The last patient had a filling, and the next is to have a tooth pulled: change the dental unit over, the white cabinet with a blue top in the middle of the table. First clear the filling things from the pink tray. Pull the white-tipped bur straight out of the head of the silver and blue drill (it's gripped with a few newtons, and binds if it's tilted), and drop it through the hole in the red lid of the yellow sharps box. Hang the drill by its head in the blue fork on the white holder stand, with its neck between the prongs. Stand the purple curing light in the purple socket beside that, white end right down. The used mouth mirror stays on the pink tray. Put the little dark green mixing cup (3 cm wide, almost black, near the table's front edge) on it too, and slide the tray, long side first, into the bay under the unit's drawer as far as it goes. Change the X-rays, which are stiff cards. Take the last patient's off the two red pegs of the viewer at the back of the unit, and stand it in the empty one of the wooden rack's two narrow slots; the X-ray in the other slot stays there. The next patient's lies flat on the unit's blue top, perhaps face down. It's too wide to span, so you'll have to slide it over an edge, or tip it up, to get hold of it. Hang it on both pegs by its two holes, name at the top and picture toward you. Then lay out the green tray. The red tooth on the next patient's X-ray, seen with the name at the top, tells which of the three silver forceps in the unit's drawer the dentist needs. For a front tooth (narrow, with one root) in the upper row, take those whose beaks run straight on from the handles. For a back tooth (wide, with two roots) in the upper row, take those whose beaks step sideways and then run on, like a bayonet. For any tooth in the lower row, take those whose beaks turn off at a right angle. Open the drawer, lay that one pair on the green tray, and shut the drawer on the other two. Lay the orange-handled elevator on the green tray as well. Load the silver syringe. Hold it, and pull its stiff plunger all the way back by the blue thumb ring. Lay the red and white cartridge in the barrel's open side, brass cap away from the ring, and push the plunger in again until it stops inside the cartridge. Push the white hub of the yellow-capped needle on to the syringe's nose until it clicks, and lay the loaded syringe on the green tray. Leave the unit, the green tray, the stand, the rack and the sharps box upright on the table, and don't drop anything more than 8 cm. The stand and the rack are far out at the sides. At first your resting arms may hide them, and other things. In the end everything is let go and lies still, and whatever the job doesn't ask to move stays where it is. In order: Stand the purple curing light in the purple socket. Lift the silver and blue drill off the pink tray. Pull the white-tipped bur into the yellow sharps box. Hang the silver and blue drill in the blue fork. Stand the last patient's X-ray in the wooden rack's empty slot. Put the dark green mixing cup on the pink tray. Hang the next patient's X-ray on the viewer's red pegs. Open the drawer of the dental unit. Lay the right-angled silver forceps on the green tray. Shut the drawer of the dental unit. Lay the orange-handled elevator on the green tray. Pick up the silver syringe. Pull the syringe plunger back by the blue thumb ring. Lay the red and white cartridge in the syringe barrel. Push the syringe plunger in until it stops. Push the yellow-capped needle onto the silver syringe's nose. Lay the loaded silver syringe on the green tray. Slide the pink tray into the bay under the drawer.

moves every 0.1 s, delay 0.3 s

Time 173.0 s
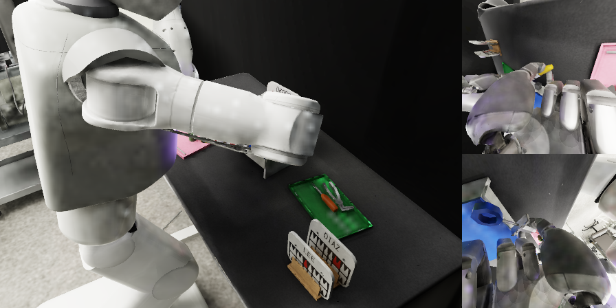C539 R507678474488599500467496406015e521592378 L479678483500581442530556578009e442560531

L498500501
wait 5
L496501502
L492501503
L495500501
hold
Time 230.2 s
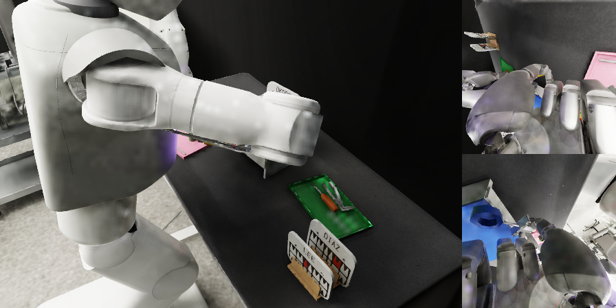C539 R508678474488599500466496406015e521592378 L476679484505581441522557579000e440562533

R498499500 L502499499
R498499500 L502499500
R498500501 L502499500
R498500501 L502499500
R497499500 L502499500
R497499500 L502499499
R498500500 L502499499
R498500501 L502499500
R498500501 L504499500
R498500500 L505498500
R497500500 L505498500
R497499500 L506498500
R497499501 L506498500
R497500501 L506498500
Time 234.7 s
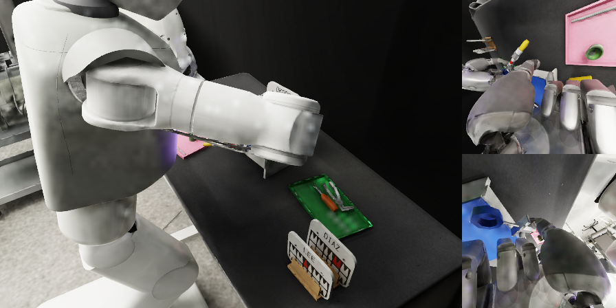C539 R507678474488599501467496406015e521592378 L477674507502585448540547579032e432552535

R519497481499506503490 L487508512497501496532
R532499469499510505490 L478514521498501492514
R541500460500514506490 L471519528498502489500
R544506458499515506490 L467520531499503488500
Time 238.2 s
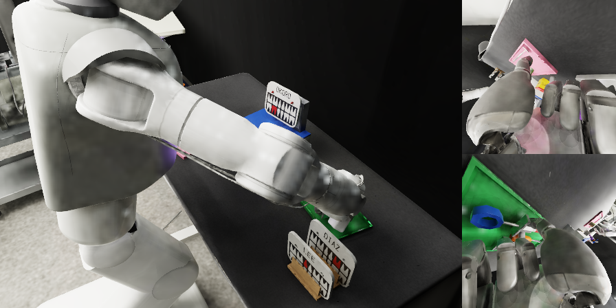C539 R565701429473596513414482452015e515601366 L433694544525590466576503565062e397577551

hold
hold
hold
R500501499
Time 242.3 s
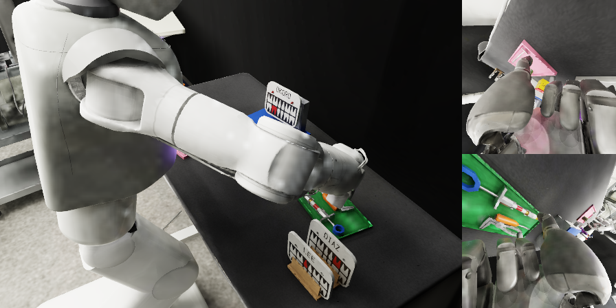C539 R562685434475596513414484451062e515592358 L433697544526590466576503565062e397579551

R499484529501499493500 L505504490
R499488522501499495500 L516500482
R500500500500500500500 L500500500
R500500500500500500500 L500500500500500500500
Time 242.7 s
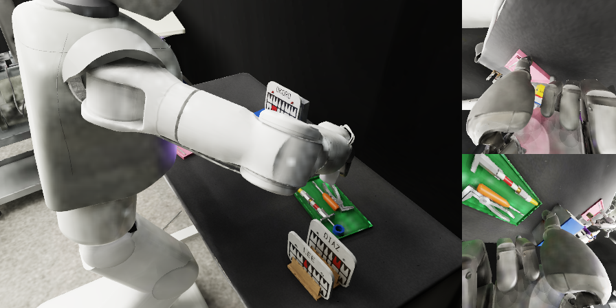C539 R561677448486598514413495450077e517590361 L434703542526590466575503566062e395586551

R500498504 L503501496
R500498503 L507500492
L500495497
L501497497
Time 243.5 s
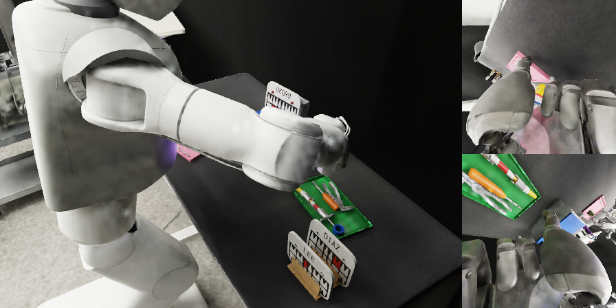C539 R561675451489598514413497450077e517590362 L435702541526591467575503566062e396584551

R499498505500500499500 L503498497500499499500
R498496510501499498500 L506496493500498499500
R498497507 L510498489
L513500487e497502500
L519500481500502500500e499503500
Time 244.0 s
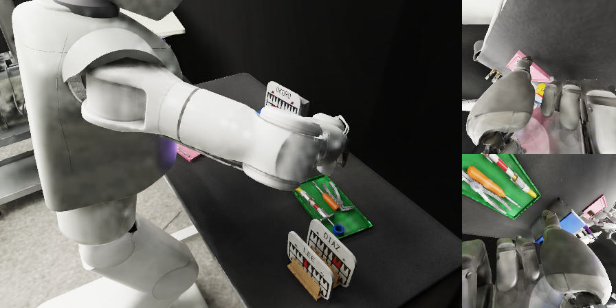C539 R561675452490598514414498450077e517590363 L435702540527590467574503567062e395584551

L521500477
L500500500500500500500
L500500500500500500500
L496504503
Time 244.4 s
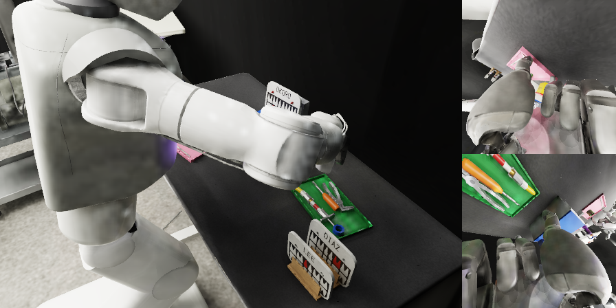C539 R560674453490598515414499449077e517590363 L441701535527590467573502568062e396584551

L496501503
hold
hold
hold
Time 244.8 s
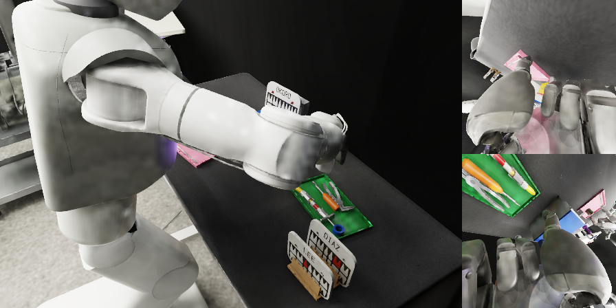C539 R561674453491598515414499449077e517590363 L442701534527591467573502568062e399584551

L500501500
L500502500
hold
L501502500e483503500
L501502500e479504500
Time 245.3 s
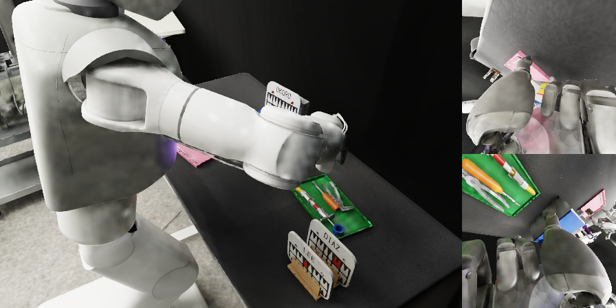C539 R561674453491598515414499449077e517590363 L442701534527591468573502568062e399585551

L496503501
L499502500
L500502501
L501502500e484504499
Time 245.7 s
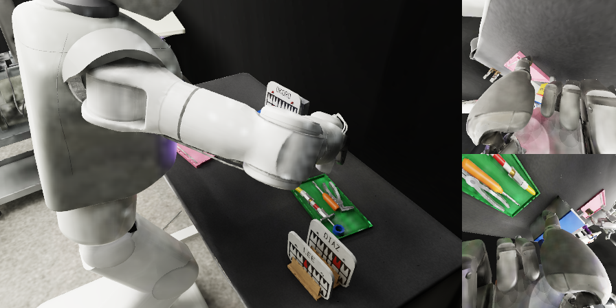C539 R561674453491598515414499449077e517590363 L442702534527590467573502568062e394586551

L501502499e481505498
L496503502
L499502501
L500502500
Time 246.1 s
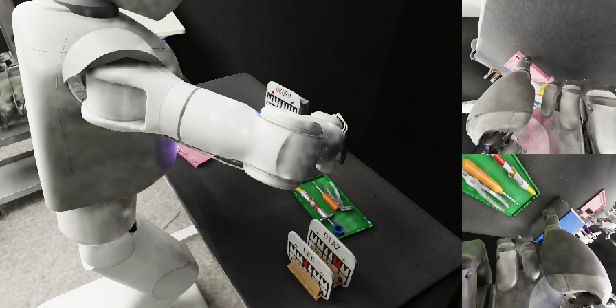C539 R561674453491598515414499449077e517590363 L443703533528590467574502568062e391587550

L500502499e490504498
L500500500
L500500500
L503500499
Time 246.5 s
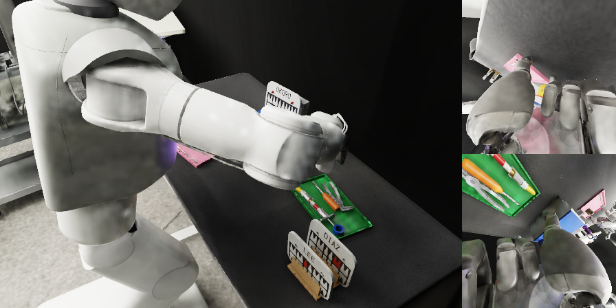C539 R561674453491598515414499449077e517590363 L442703534527591468573502568062e389588550

hold
hold
hold
L501499499
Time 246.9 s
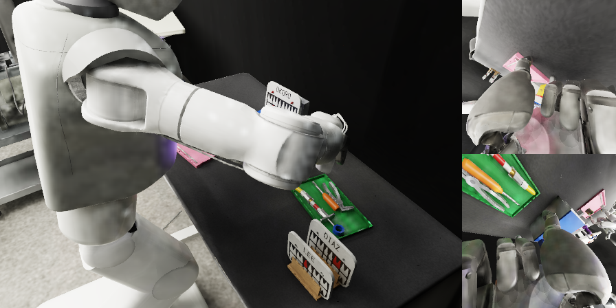C539 R561674453491598515414499449077e517590363 L443703534527591468573502568062e387588550

L501498499
L500498499
L501499499500501499500e491502499
L502500499500502499500e491503498
L499501499500502501500
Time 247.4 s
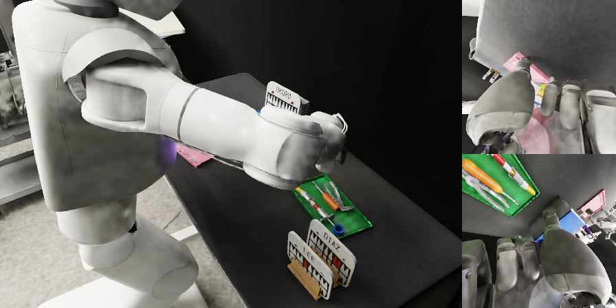C539 R561674453491598515414499449077e517590363 L443703533527591468573502568062e386588550

L502500498
L503500498500502500500
L503500498
L503500499500502500500
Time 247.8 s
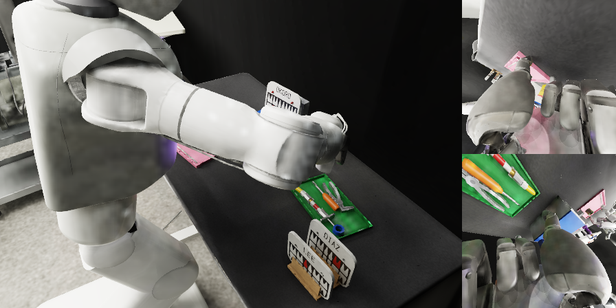C539 R561674453491598515414499449077e517590363 L444703533527590467575502566062e384589550

L502500498e494503499
L502500498e492503498
L499502498
L501500498
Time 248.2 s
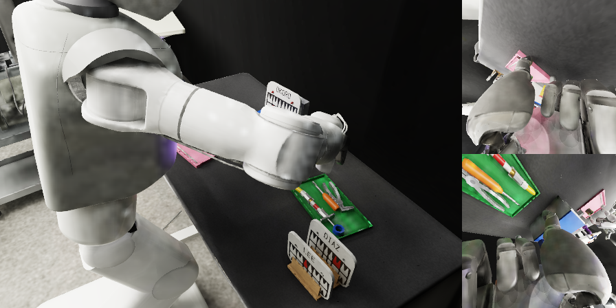C539 R561674453491598515414499449077e517590363 L445703532526590466577502564062e385589550

L502500497
L503500498
L503500497
L502500497
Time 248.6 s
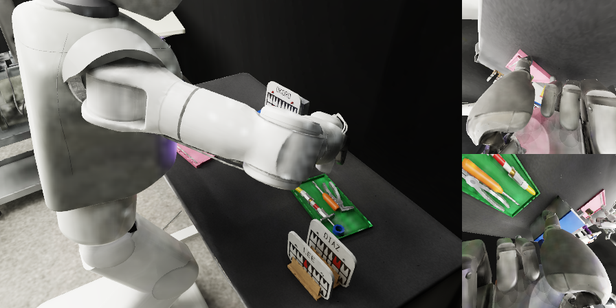C539 R561674453491598515414499449077e517590363 L446703531526591466577502564062e384590549

L502500498e495502499
L503499498e495503499
L500501497
L502500498
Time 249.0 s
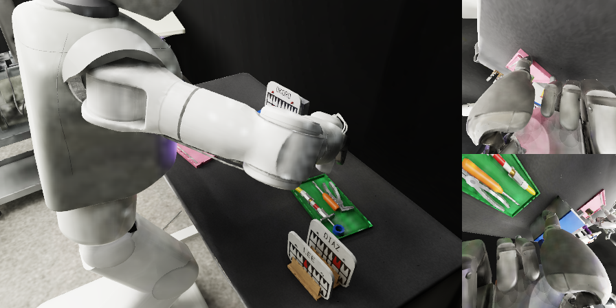C539 R561674453491598515414499449077e517590363 L447703530526590466577502564062e384590549

L502500497
L502500497
L502499498
L502499498
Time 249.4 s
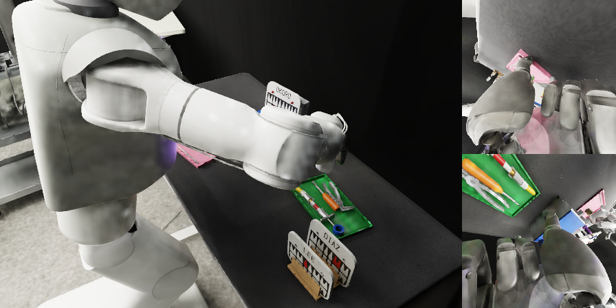C539 R561674453491598515414499449077e517590363 L448703529526591466577502564062e383591549

L502500498
L502500498
L503500498e496503499
L503500497e495503498
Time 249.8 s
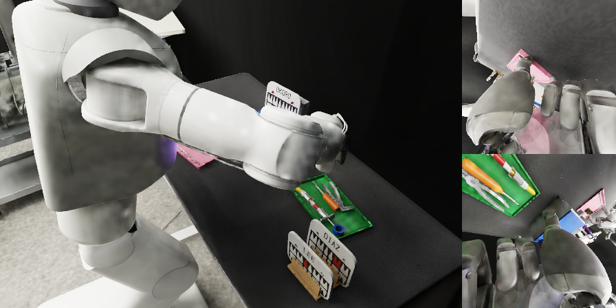C539 R561674453491598515414499449077e517590363 L448703528526591466577502564062e384591549

L499501497
L501500497
L502501497
L502501497500501500500
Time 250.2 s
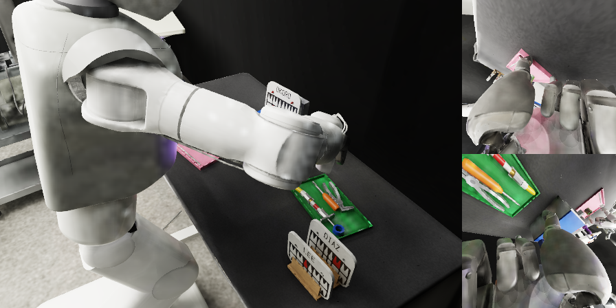C539 R561674453491598515414499449077e517590363 L450703527526590466577502564063e383592549

L500500500
L500500500
hold
hold
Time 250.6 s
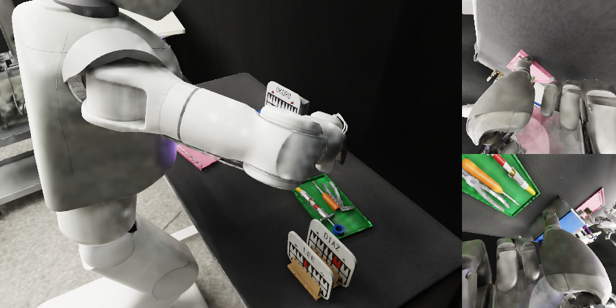C539 R561674453491598515414499449077e517590363 L450703526526590466577502563063e384592549

hold
L501500499
L502500498
L503500498
L503500498500499500500
L503499497
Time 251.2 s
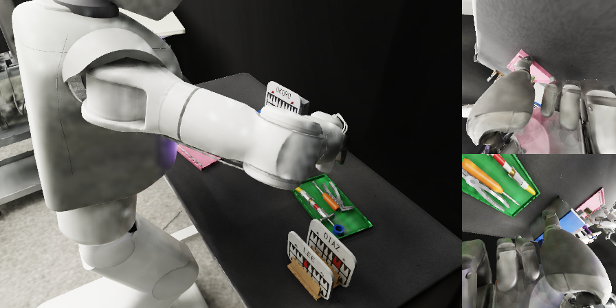C539 R561674453491598515414499449077e517590363 L451703526526591466577502563063e384592549

L503499497
L503500498
L503500498
L503499498
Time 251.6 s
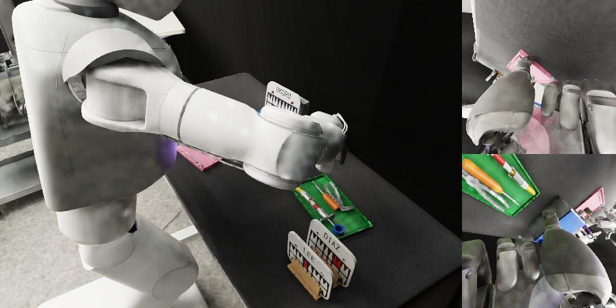C539 R561674453491598515414499449077e517590363 L451703525526591466577502564063e384593549

L503499497500499500500
L503500498
L502500498e496503499
L502500498e496503499
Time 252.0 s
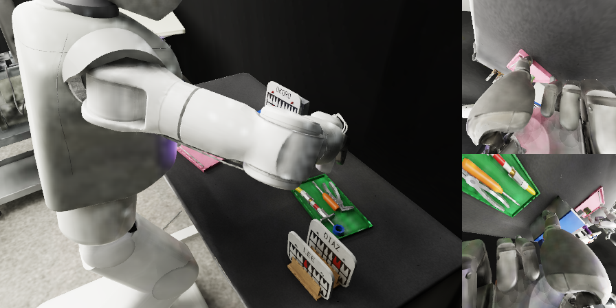C539 R561674453491598515414499449077e517590363 L452703524526591466577502564063e385593549

L500501498
L502500497
L503500497
L502501497
